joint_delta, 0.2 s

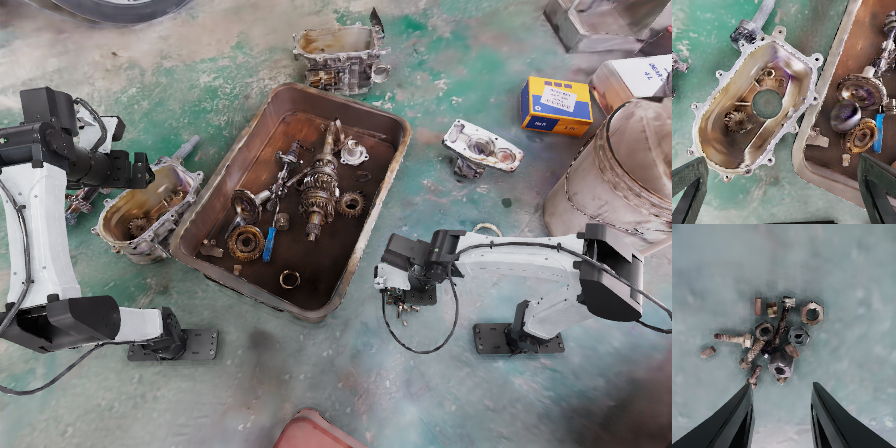R joints 67 88 53 -51 0 -19, 104 -156 58, 3 7 -100, 100 -8 2, 38. L joints 12 77 97 -85 7 11, 272 437 306, 44 -2 -90, -2 -100 2, 98. Camera -170 23 928, 47 0 -88, -2 -100 0

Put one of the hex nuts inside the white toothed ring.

R498494495499501497501
